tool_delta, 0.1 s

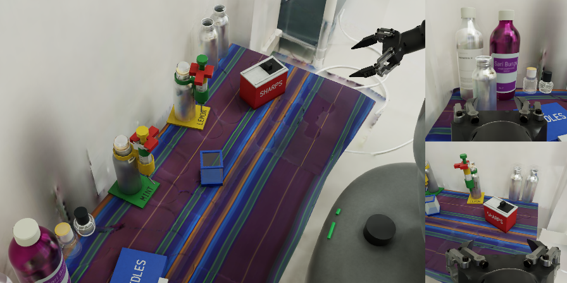R 327 903 962, -79 59 16, 21 2 98, 97. L -183 980 371, -88 27 40, 42 0 91, 68. Camera 1068, 0 78 62, 100 0 0

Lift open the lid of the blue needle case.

L485527488504499498459
